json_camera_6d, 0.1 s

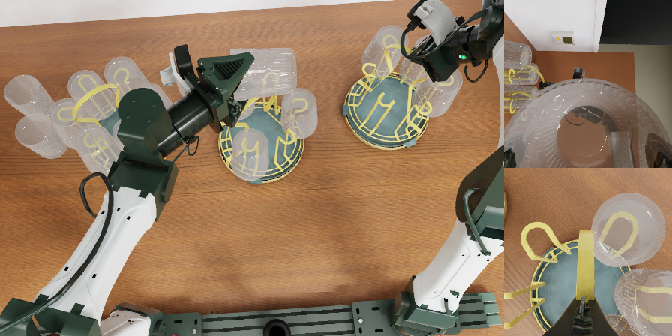R 312 -213 802, -37 -9 92, 69 -69 21, 4. L -8 -145 655, 77 -60 20, -2 -34 -94, 77. Camera 903, -2 -34 -94
{"right": {"position": [0.312, -0.213, 0.802], "rotation": [-0.617, -0.718, -0.322, 0.692, -0.690, 0.212], "gripper": 0.004}, "left": {"position": [-0.008, -0.145, 0.655], "rotation": [-0.634, -0.723, 0.273, -0.023, -0.336, -0.942], "gripper": 0.077}}

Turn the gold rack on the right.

{"right": {"position": [0.306, -0.213, 0.802], "rotation": [-0.609, -0.718, -0.336, 0.688, -0.689, 0.227], "gripper": 0.000}, "left": {"position": [-0.008, -0.145, 0.655], "rotation": [-0.634, -0.723, 0.274, -0.023, -0.337, -0.941], "gripper": 0.036}}
